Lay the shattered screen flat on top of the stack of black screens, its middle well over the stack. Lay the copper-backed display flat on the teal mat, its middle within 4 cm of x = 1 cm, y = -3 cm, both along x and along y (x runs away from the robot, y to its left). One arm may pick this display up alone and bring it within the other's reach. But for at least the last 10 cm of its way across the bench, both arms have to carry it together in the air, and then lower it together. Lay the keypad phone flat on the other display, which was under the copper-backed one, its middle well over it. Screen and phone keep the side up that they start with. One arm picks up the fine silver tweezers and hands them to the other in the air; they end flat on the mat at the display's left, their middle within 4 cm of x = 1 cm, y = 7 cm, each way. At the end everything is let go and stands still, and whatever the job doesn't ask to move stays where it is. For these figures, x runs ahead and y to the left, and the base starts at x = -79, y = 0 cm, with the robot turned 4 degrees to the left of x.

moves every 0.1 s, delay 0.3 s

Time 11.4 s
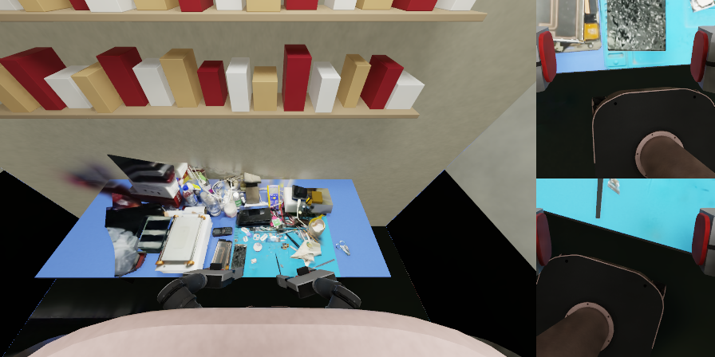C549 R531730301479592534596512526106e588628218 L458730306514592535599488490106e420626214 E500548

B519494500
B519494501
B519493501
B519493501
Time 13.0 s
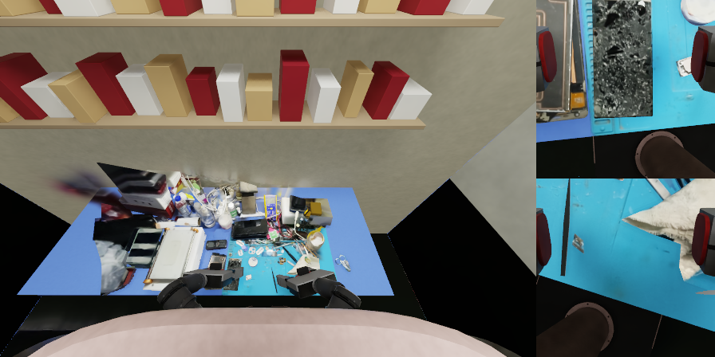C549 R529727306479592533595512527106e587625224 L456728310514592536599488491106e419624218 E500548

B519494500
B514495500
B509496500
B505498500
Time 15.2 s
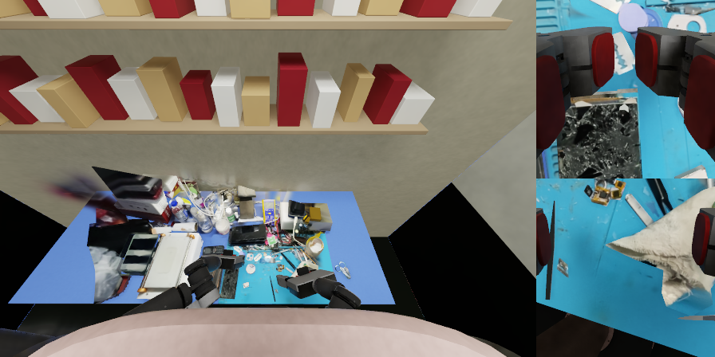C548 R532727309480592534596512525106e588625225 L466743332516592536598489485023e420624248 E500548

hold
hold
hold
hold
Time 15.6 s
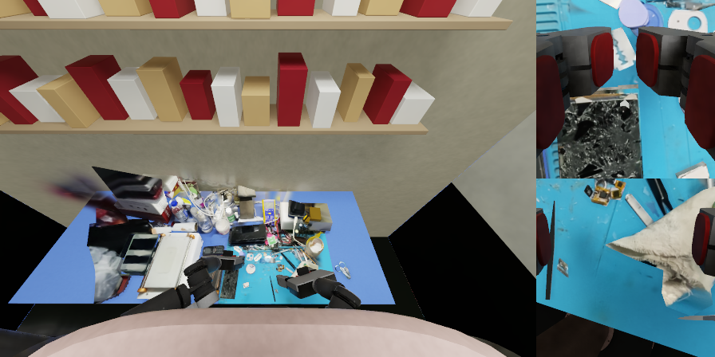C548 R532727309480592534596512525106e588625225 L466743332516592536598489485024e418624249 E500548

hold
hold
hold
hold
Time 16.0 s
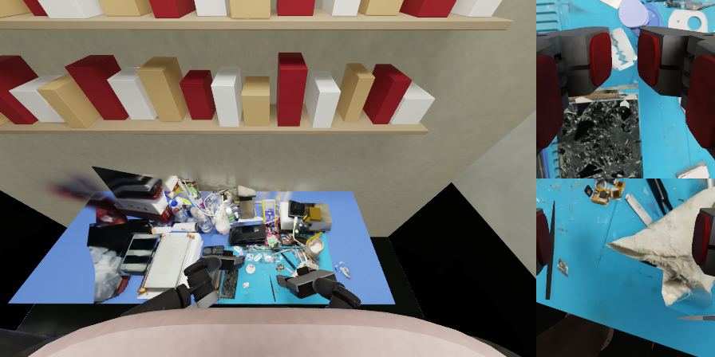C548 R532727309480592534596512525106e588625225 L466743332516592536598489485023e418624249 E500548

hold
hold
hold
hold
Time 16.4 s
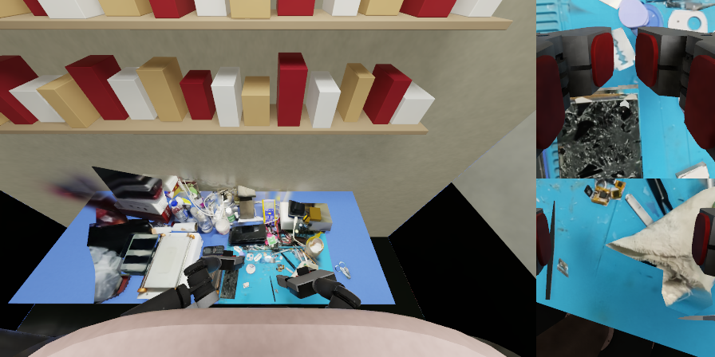C548 R532727309480592534596512525106e588625225 L466743332516592536598489485023e418624249 E500548

hold
hold
hold
hold
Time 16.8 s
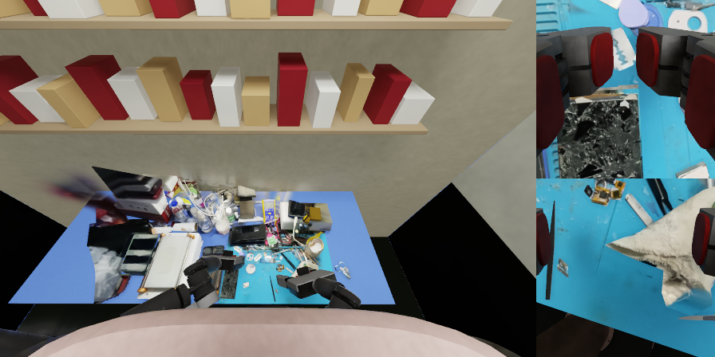C548 R532727309480592534596512525106e588625225 L466743332516592536598489485025e418624249 E500548

hold
hold
hold
hold
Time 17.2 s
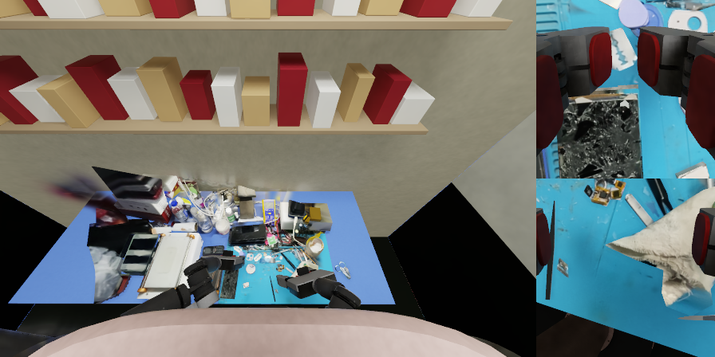C548 R532727309480592534596512525106e588625225 L466743332516592536598489485024e418624249 E500548

hold
hold
hold
hold
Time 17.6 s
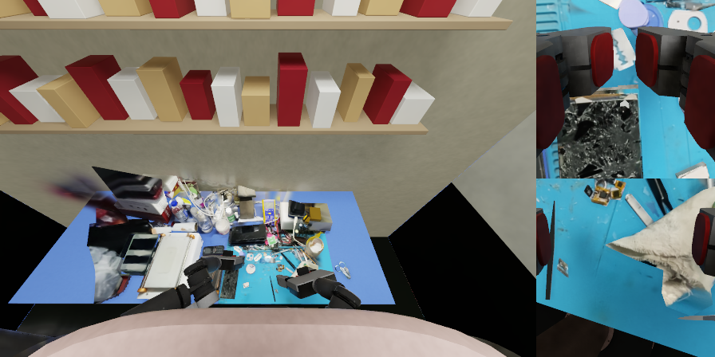C548 R532727309480592534596512525106e588625225 L466743332516592536598489485023e418624249 E500548

hold
hold
hold
hold
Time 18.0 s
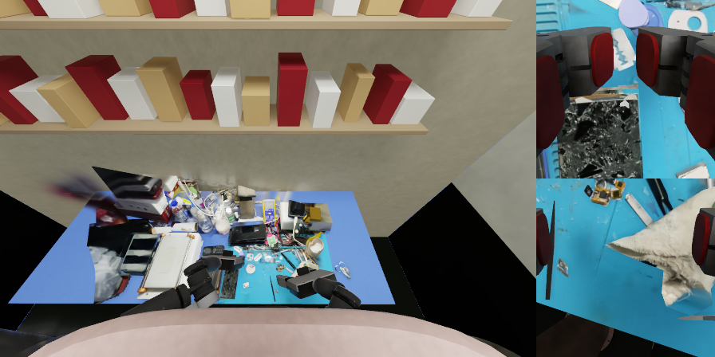C548 R532727309480592534596512525106e588625225 L466743332516592536598489485024e418624249 E500548

hold
hold
hold
hold
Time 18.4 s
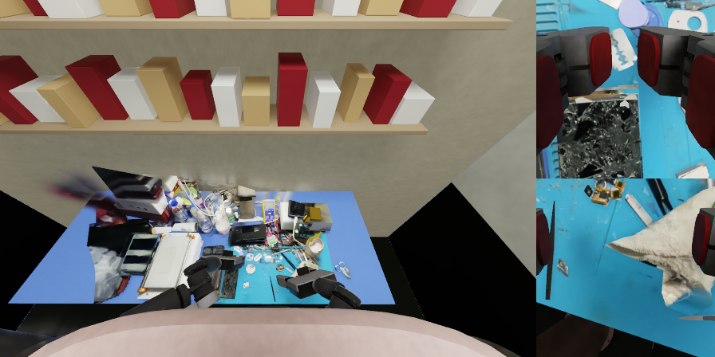C548 R532727309480592534596512525106e588625225 L466743332516592536598489485024e418624249 E500548

hold
hold
hold
hold
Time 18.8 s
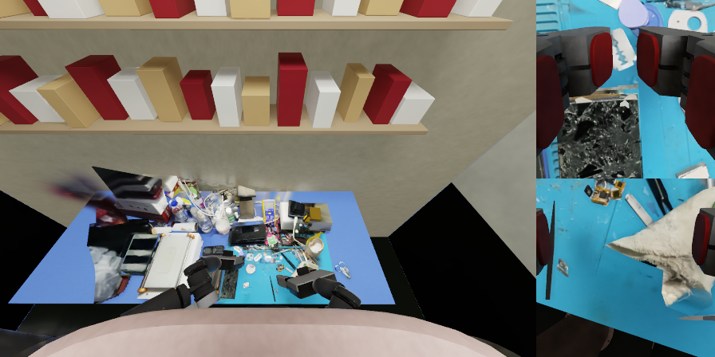C548 R532727309480592534596512525106e588625225 L466743332516592536598489485023e418624249 E500548

hold
hold
hold
hold
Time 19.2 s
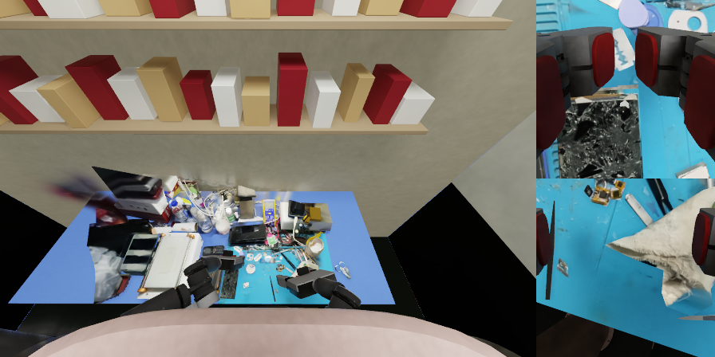C548 R532727309480592534596512525106e588625225 L466743332516592536598489485024e418624249 E500548

hold
hold
hold
hold
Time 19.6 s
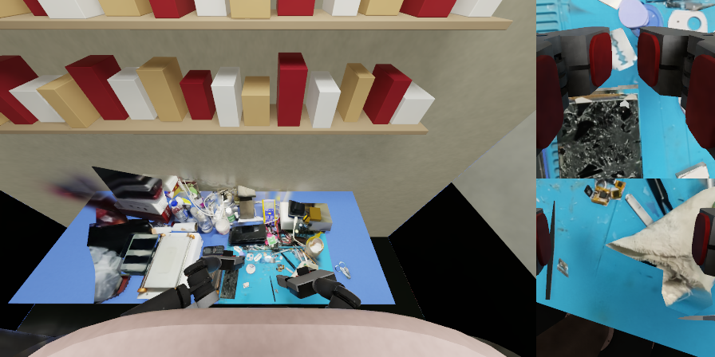C548 R532727309480592534596512525106e588625225 L466743332516592536598489485025e418624249 E500548

hold
hold
hold
hold
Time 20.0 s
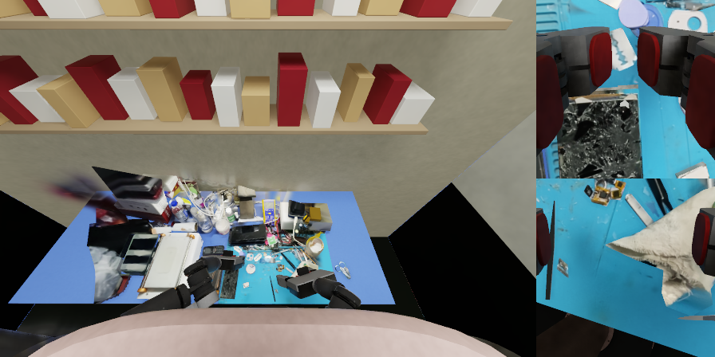C548 R532727309480592534596512525106e588625225 L466743332516592536598489485022e418624249 E500548

hold
hold
hold
hold
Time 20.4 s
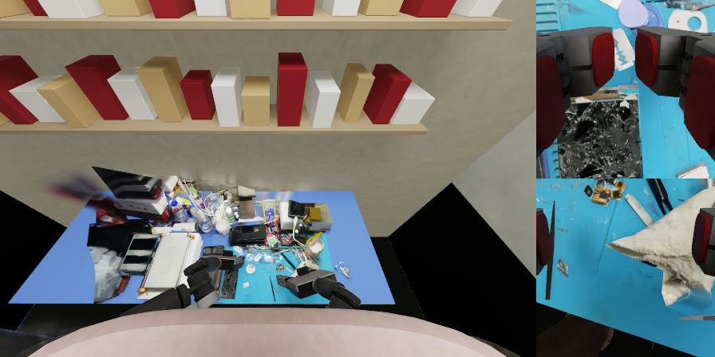C548 R532727309480592534596512525106e588625225 L466743332516592536598489485025e418624249 E500548

hold
L498502497
L497504495
L497505494499499500500
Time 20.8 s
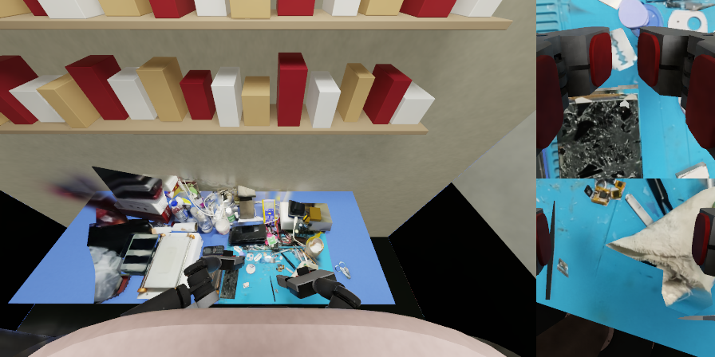C548 R532727309480592534596512525106e588625225 L466743332516592536598489485025e418624249 E500548

L497505494
L498502491
L498500487
L498501484
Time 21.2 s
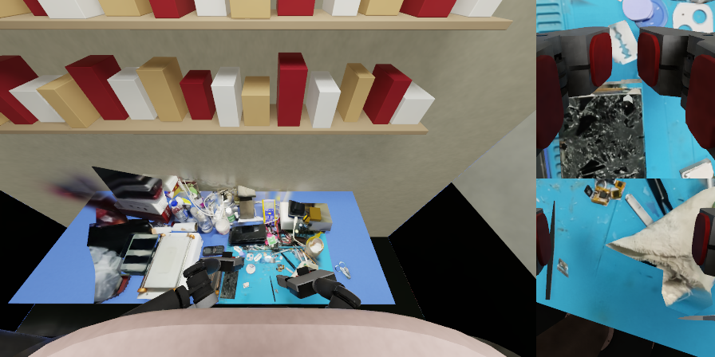C548 R532727309480592534596512525106e588625225 L465745330516592535598488486022e418624247 E500548

L498501483
L499500483e491503487
L498501483e491502488
L498501483
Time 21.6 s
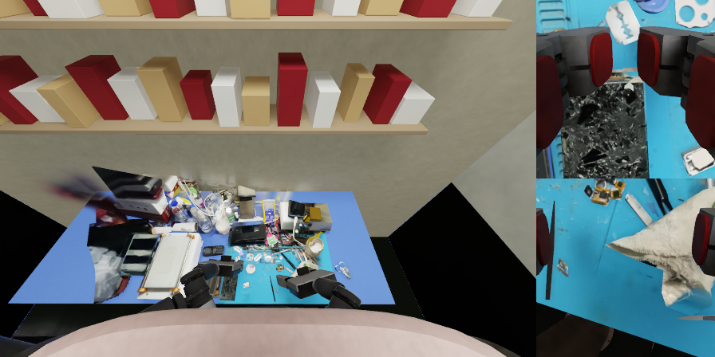C548 R532727309480592534596512525106e588625225 L464744326516592536598489486025e417625243 E500548

L498500483
L498500485
L498501487
L498488488500499501506
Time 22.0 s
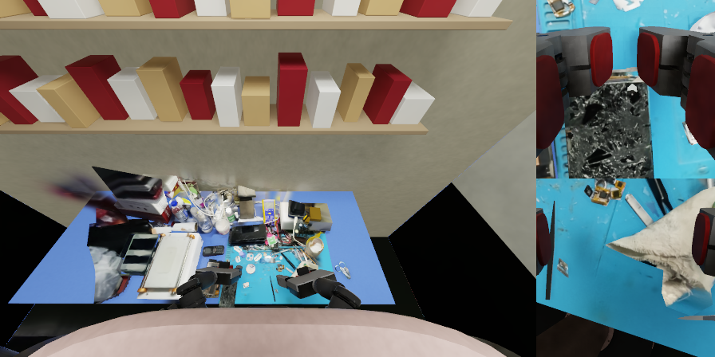C548 R532727309480592534596512525106e588625225 L463745319516592536598489486024e414626237 E500548

L498474486499499501506
L495480468498500500521
L491492450497500501522
L488498441496500502526
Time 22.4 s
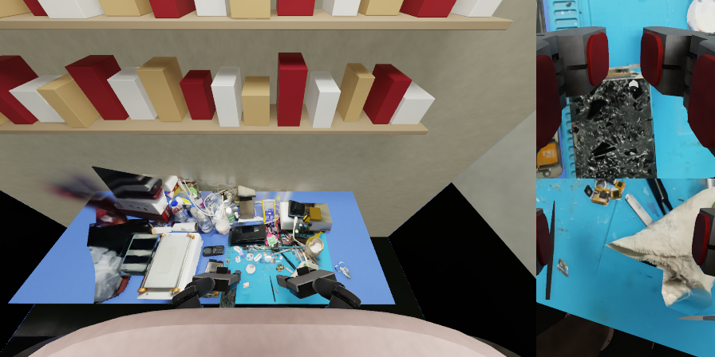C548 R532727309480592534596512525106e588625225 L462739314514592535599490487029e412626229 E500548

L490496444496499501519
L489498444496499502526
L489499446496500502519
L494506468498500501507
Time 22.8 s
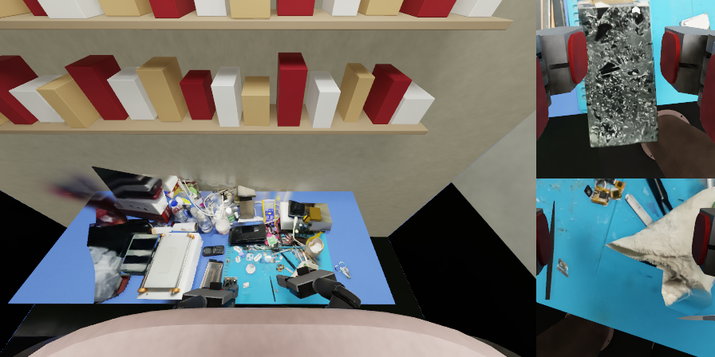C548 R532727309480592534596512525106e588625225 L458737295513594531599491487065e409624216 E500548

L498513490
L500513499
L500510500
L499505500
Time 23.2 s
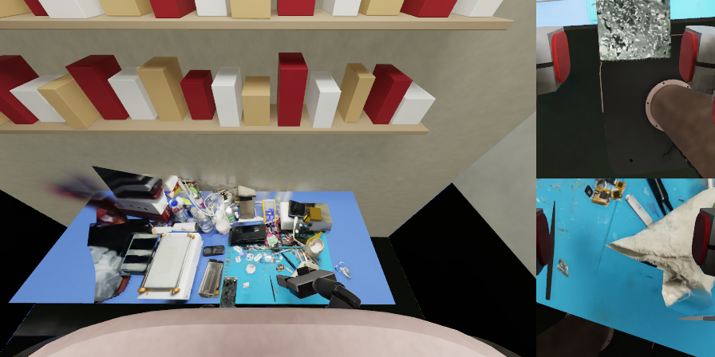C548 R532727309480592534596512525106e588625225 L454738278511596528599492488087e407620205 E500548

hold
hold
hold
L507511499499499499500
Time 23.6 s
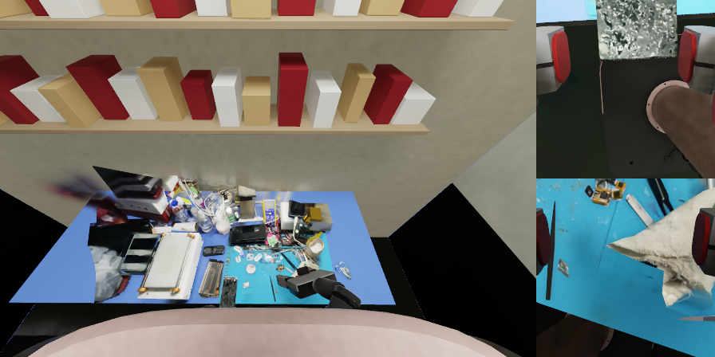C548 R532727309480592534596512525106e588625225 L454742278511595528599492488087e407621207 E500548

L514523498499498499500
L509521499
L502516500
L499508501500500500477
L499502500500500500477
